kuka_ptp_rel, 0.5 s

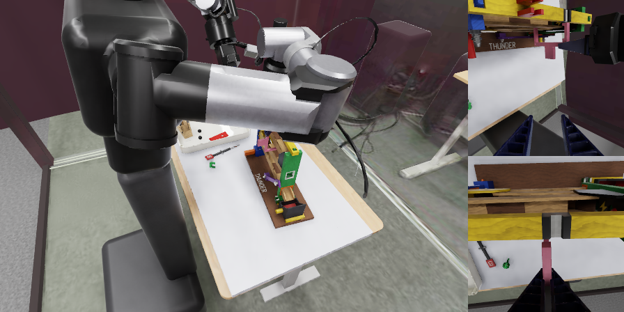R joints -83 -42 69 -102 -85 88 -3, 320 -57 258, 0 1 -100, -13 -99 -1, 8. L joints -64 89 -68 -128 122 38 61, 270 78 335, 3 -71 -70, -10 -70 71, 32. Camera -19 -605 821, 26 64 -72, 92 -38 0

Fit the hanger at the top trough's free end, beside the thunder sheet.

R: PTP_REL {A1 -0.12, A2 -1.40, A3 -0.61, A4 0.43, A5 -0.82, A6 0.38, A7 -1.73}
R: GRIP(0.0)
L: GRIP(32.3)
